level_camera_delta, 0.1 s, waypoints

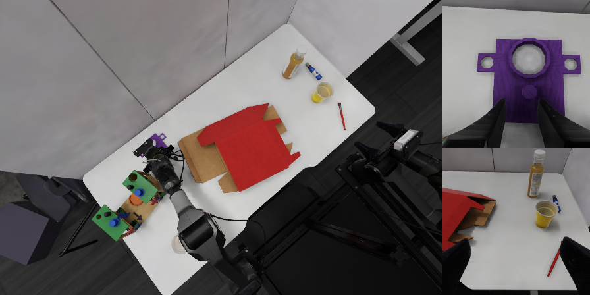R 499 712 186, -57 48 67, 76 -1 65, 100. L -261 917 149, -32 89 33, 72 0 70, 34. Camera 948, 1 98 20, 100 -1 0

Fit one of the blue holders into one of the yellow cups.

R500500500 L512445507504502502508
